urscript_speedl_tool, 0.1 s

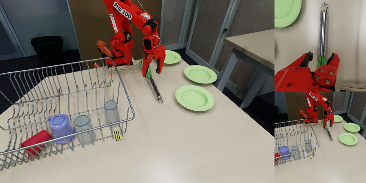R 58 330 482, 19 98 -11, -95 16 -26, 37. Camera 382, 1 66 75, 100 -1 0

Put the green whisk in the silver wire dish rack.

speedl(in_tool([-0.009, 0.002, 0.021, 0.02, 0.01, 0.00]), a=5)
rq_move(169)
